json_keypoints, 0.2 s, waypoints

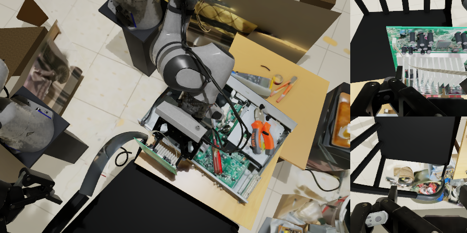R 351 -365 387, 48 -1 -88, 0 100 -2, 89. L 434 -98 138, 7 -77 -64, -100 -2 -8, 77. Camera 526 -175 959, -17 22 -96, 79 61 0
{"right": {"points": [293.8, -363.5, 492.3, 351.7, -419.6, 388.1, 351.3, -310.9, 386.1]}, "left": {"points": [425.7, -6.0, 214.8, 385.3, -99.1, 134.3, 482.3, -97.0, 142.1]}}

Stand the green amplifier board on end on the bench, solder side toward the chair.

{"right": {"points": [293.7, -363.8, 492.3, 351.7, -419.5, 388.0, 351.2, -311.2, 386.2]}, "left": {"points": [436.2, -17.3, 202.9, 419.0, -112.2, 126.1, 475.5, -107.4, 128.5]}}
